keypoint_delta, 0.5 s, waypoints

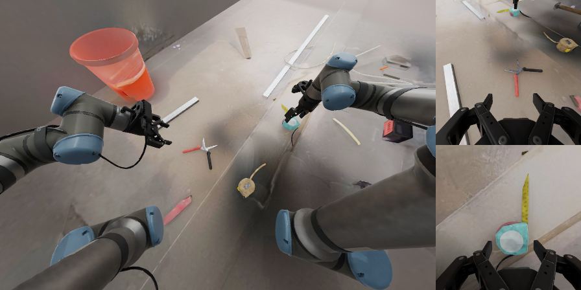R 413 571 426, 0 100 0, 95 0 32, 87. L -220 490 284, 55 82 16, 28 0 -96, 87. Camera 620, -1 90 43, 100 1 0

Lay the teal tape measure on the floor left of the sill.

R500527500495500497503500501 L500500500501500495499500504
